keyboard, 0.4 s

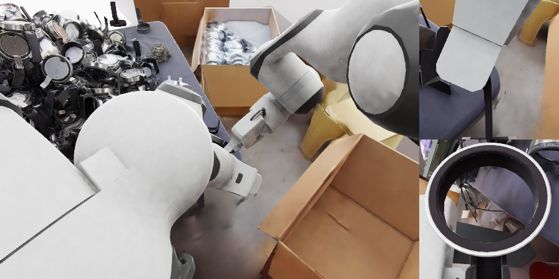R 49 575 424, -73 46 -51, 20 85 48, 36. L 33 600 378, 20 85 49, 90 5 -44, 3. Camera 696, -1 78 62, 100 1 0

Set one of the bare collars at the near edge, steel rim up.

R> a1 r1 x24 L> x3
